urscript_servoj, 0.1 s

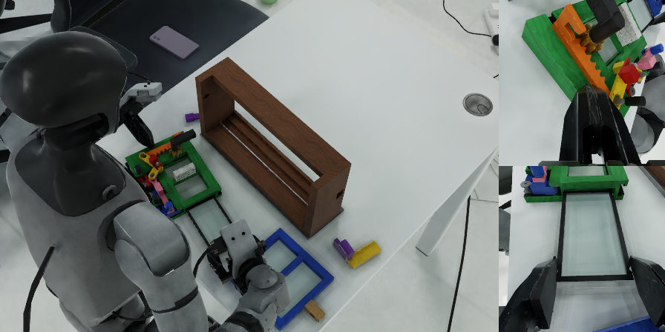R joints 6 -41 18 -2 11 -9 51, 169 -94 16, 24 83 -51, 96 -28 0, 63. L joints -45 79 -71 12 -68 15 -56, 213 166 38, 1 -78 -62, -70 -45 55, 0. Camera -168 -475 1054, 40 38 -84, 69 -72 0
servoj([0.1054, -0.7081, 0.3149, -0.0348, 0.1882, -0.1611, 0.8889]) # right
rq_move(53) # right
servoj([-0.7835, 1.3770, -1.2370, 0.2112, -1.1888, 0.2625, -0.9778]) # left
rq_move(255) # left

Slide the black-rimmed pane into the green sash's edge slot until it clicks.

servoj([0.0890, -0.6858, 0.3315, -0.0467, 0.1757, -0.1417, 0.8733]) # right
rq_move(182) # right
servoj([-0.7741, 1.3679, -1.2530, 0.2217, -1.1779, 0.2801, -0.9571]) # left
